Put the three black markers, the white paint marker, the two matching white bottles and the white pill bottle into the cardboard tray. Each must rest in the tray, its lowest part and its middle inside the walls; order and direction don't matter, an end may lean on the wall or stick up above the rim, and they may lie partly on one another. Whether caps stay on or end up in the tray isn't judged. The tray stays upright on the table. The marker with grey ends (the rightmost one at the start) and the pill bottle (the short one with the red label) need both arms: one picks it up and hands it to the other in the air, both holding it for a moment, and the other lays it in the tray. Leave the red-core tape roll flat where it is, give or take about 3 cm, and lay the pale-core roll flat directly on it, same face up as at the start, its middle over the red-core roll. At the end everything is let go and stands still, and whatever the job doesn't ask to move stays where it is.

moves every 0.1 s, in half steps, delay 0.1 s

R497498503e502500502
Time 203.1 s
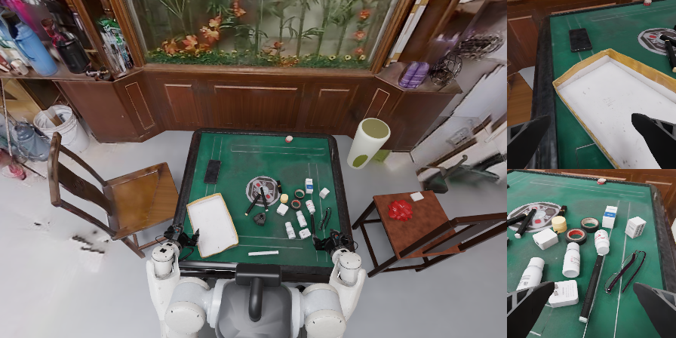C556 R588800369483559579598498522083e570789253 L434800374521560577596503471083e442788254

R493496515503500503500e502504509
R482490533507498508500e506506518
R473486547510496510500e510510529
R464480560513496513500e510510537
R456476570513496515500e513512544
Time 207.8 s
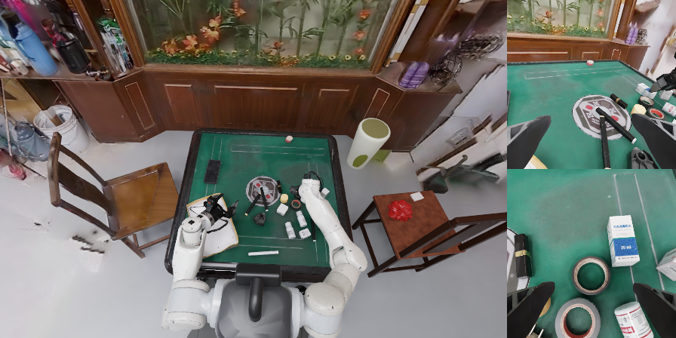C556 R571811428506587550599500488083e598762326 L489781406558533574581479446083e435791288

L630502524488518499500e480476600
L613522515484516509500e481468596
L590540510482514517500e480460592
L566556506483510523500e480456584
L538568506483504529500e479452575
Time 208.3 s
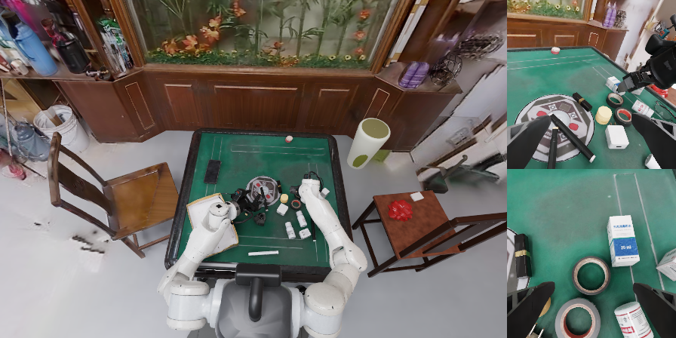C556 R571811428506587550599500488083e598762326 L516788410564547561576476439083e430784312

L513572505483500531500e481450568
L488572510484496533500e481448559
L469570512486494534500e483450551
L456562513489492532500e485454542
L450552514492492529500e486460534
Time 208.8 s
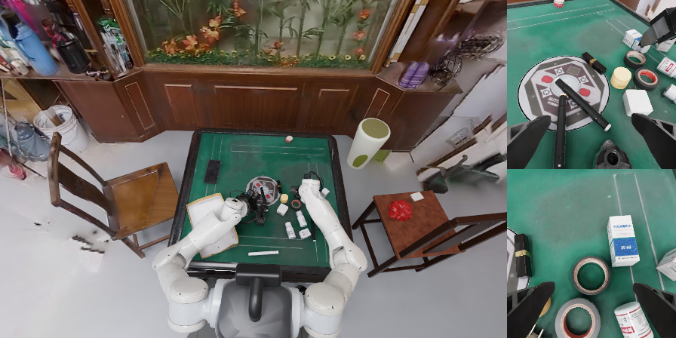C556 R571811428506587550599500488083e598762326 L513806411545571554583491444083e426772326

L450540512492492525500e491468525
L459528509494494519500e492476517
L476514507497496512500e495484511
L489506504e497494503
hold
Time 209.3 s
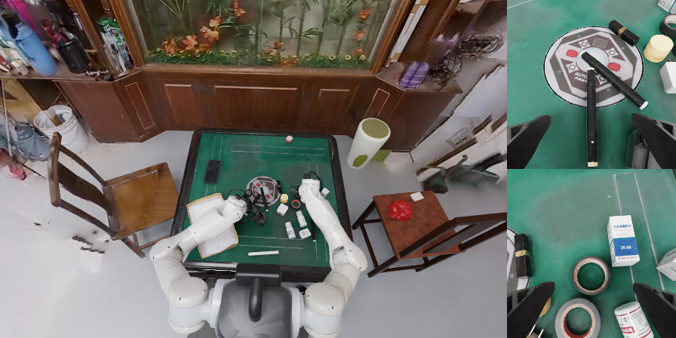C556 R571811428506587550599500488083e598762326 L505812413532579553586500448083e424766331

hold
hold
hold
R501510504500500500495 L501510504500500500460
R502522509500500500495 L504520509500500500460
R500528510 L507524508500500500466
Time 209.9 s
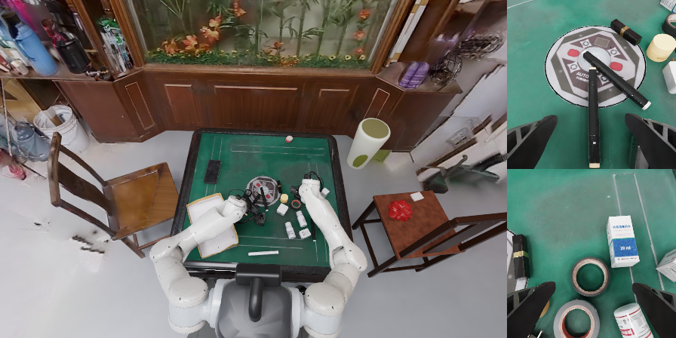C556 R572812429506587550599500488079e598761326 L505814414531579553586500448050e424766331

R498528510e508478510 L506522510500498500486e498478518
R498526510e510474512 L508522510500498500495e500474520
R508526510 L501520513
R503516507 L503514507
R499518506500498500500 L505514507
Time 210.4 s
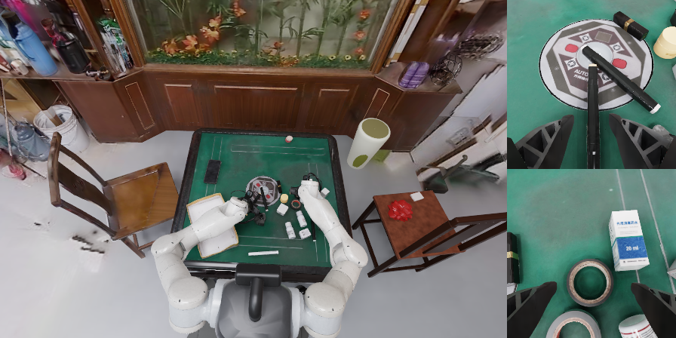C556 R572819431506587549599500488078e597759328 L506819416531579553586501449036e426763334

R498522510e498488510 L508518510
R500528508e497486512 L508522508e507488514
R504526509 L508522510e507486516
R502526511 L505522513
R498524508 L506522511
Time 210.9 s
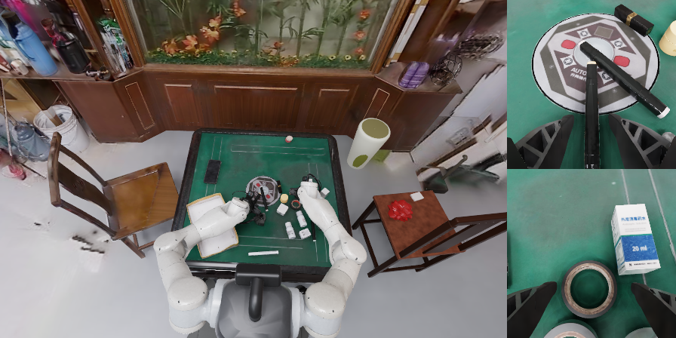C556 R573825434505587550599500489078e596757330 L508825418531579553586500449036e428763336

R498520508 L506522510
R498520508 L508524510
R499516506 L506522510
R500508502500500500460e498490508 L503512505498500500464
R498502502500500500460e503488507 L502502500500500500464
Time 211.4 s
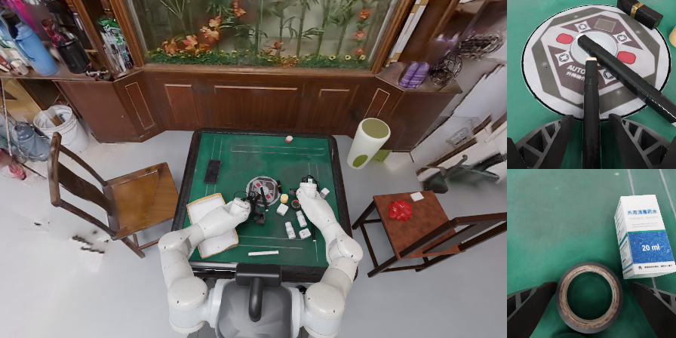C556 R572829435505587550599501488065e594758331 L509830420531579553586500450022e431763337

R500498502500498498460 L502500500500500500478
R500500502500498500460 L502500500500500500485
R500500500500500500460 L502500498500500500485
R500500500500500500460 L502500498500500500485
R496474499 L494466499
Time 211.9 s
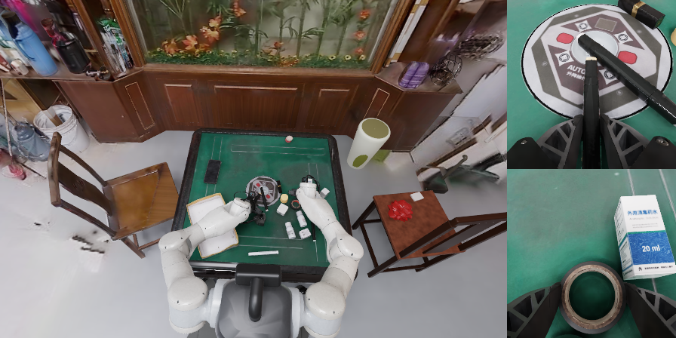C556 R573829435506587550599500489058e595756332 L509830420530579553586501450016e430762337

R498450500 L486434499
R499434504 L480408508
R497432505 L483408504e467456509
R497458503 L491444504e480466508
R497484503 L497480503
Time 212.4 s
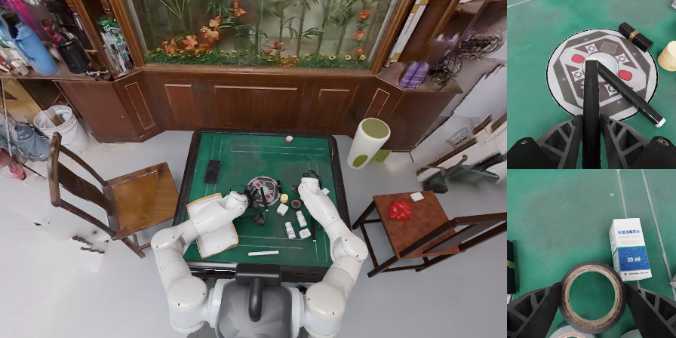C556 R573816436505586550599500489058e597754332 L505812421531579554587500450016e425758338

L499504496
hold
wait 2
L498498500e496498499
L498490502504498499490e492490500
L495478503511494498490e485478503
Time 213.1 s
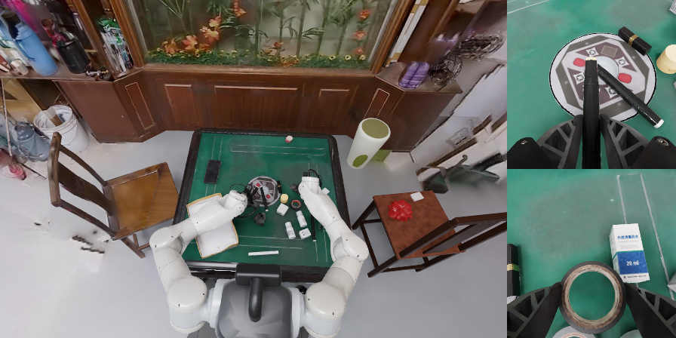C556 R573816436505586550599500489058e597753332 L505812420530578554587501450015e423755339

L489470502516490500490e479466504
L483470494516488500490e473458502
L470472485515484499490e469452499
L454476478513478499490e466448497
L436486465510472500490e463446492
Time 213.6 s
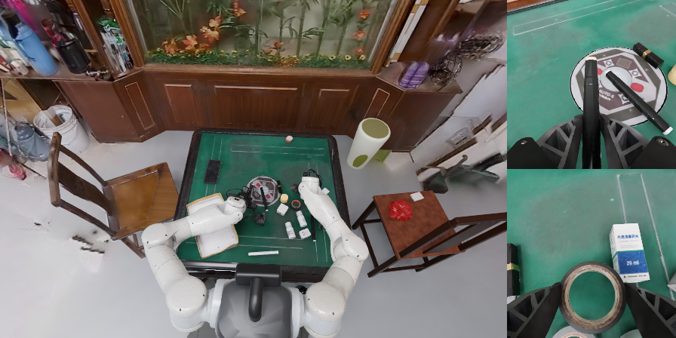C556 R573817436505587550599500489058e597753332 L496806417520570569594505467015e416744338

L419496451506466499490e462444487
L405504438500462500490e463444482
L391512427496458501490e464448478
L386516415492454500490e465452474
L386520403489452502490e469458473
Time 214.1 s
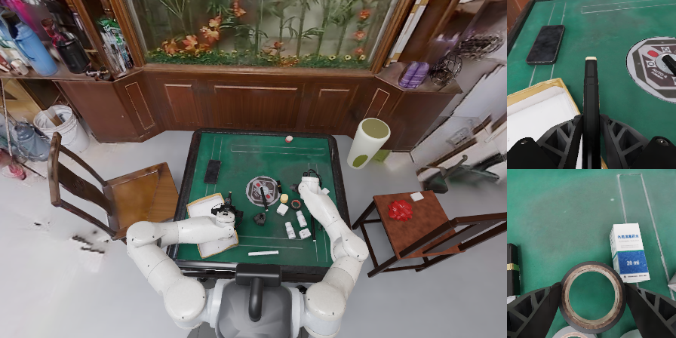C556 R573817436505587550599500489058e597753332 L468809399491572569600506507015e407731333

L395516401487454503490e473464474
L409516402487460503490e475470474
L427510414489466502490e480476477
L448508431489474502490e485482482
L470502461494484501490e492490490
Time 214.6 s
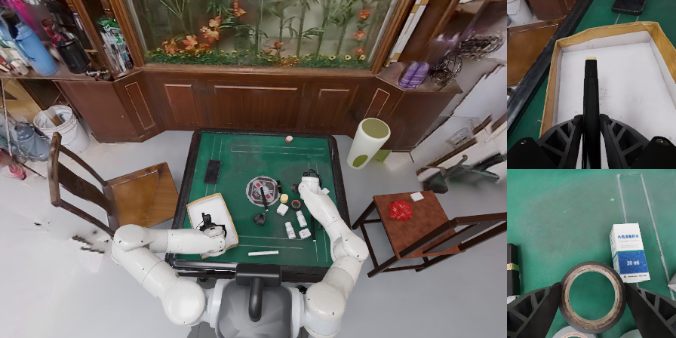C556 R573817436505587550599500489058e597753332 L448813378470578555593511535015e402725328

L489500485e497496495
hold
hold
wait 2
R494500489 L500506502
R491500477 L500516500
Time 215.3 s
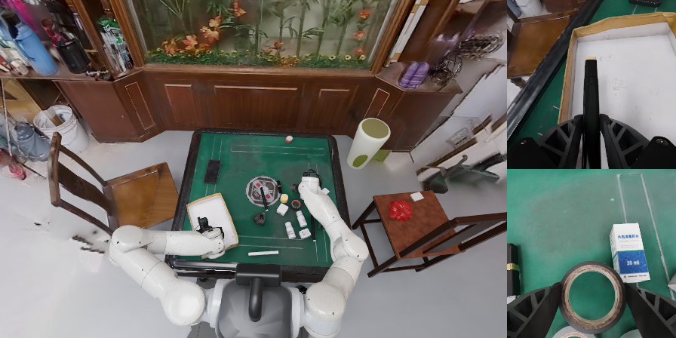C556 R572817435505587550599500489058e598753331 L447813376469579553592511538015e402724328

R489498475 L502524500
R489496475 L502524500
R492496482 L500516502e513490515
R494500482e516488493 L500516500e515486518
R492502480e516488493 L501516504
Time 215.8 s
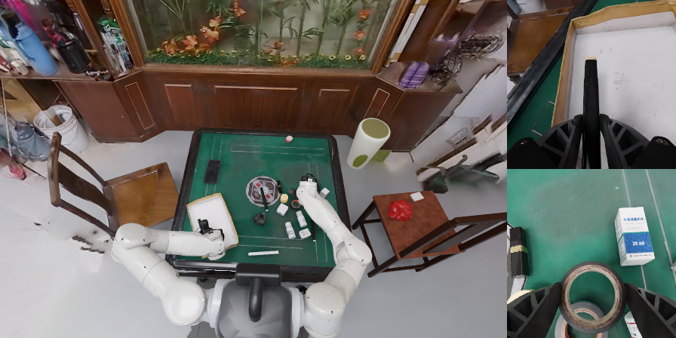C556 R569817428505587549599501489058e601755328 L447818376469579553592511538016e403725330

R493502476 L500520502
R489500475 L500522500
R492504480 L500518500
R493510484 L502518502e515494516
R495516485 L502520502e518492520
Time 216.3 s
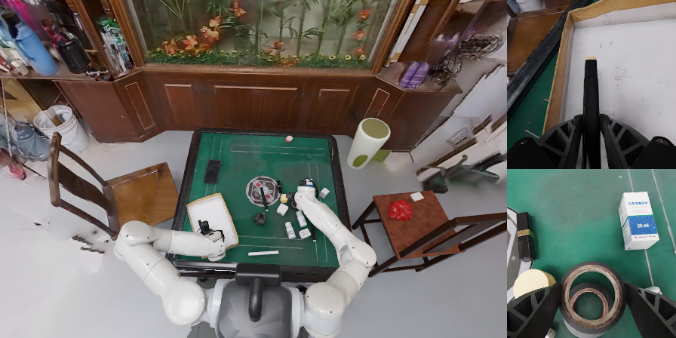C556 R567818423505587550599501489058e604754326 L447823376469579553592511538016e406725332

R496522481 L499520504
R497518485 L500516502
R499520494 L500520500
R502524500 L502522500
R502520500 L502518500
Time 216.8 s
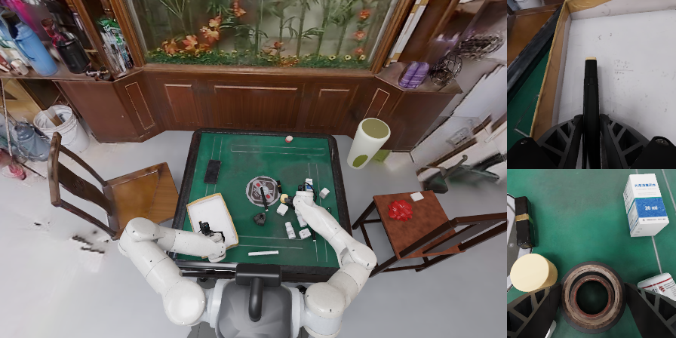C556 R566824420505587550599500489058e604756324 L447828376469579553592511538016e408725335

R502508498500502500518 L502508502502502500514e510494510
R502500502500502500518 L502502502502502500512e508492508
R502498502500500500516 L502498502500500500510
hold
R503498503
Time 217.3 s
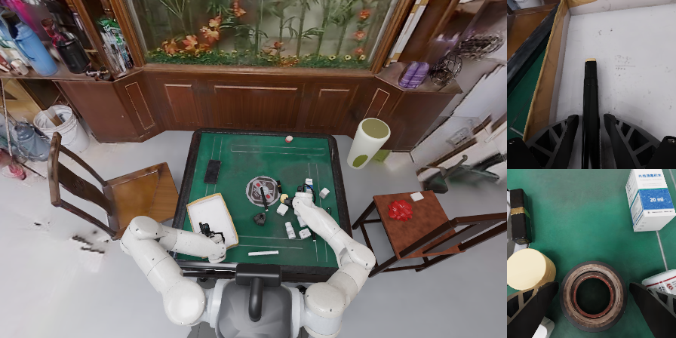C556 R566825420505587549599500489075e604756324 L447828377469578554592511538026e409725336

R503498503
hold
R502462500 L500466500
R502428498 L502430500
R504410493 L517416508
R511416480 L530418515
